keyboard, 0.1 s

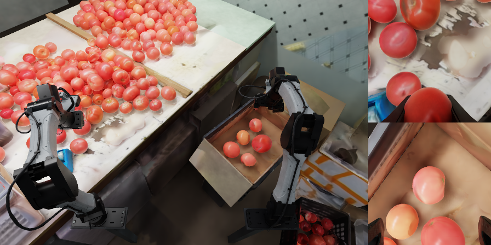R 415 820 649, 5 98 22, 99 -1 -17, 86. L -419 730 490, -1 91 42, 100 -1 5, 32. Camera 923, 2 82 57, 100 -2 0

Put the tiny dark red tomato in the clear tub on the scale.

L> a10 r6 s8 q2 x2
